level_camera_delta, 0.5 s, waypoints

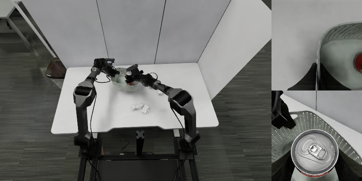R -52 833 634, -52 58 63, 77 0 63, 57. L -178 889 673, 22 94 25, 95 -15 -27, 3. Camera 1007, -1 86 52, 100 1 0

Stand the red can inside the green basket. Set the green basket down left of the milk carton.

R502506499498500497523 L501498501501499499497
